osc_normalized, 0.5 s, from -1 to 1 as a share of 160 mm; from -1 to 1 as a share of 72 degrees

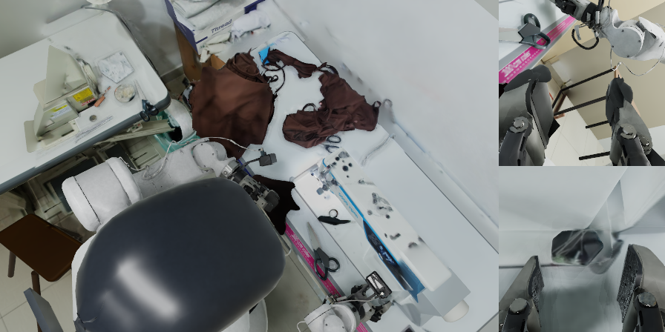R 443 -303 35, 82 -17 -54, -6 -97 22, 62. L 324 87 139, 26 -97 -4, -48 -17 86, 41. Camera 128 -78 1167, 20 28 -94, 82 -58 0

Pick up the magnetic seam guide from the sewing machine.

[0.100, -0.002, -0.096, -0.001, 0.000, 0.001, -0.04, 0.000, 0.000, 0.000, 0.000, 0.000, 0.000, 0.34]
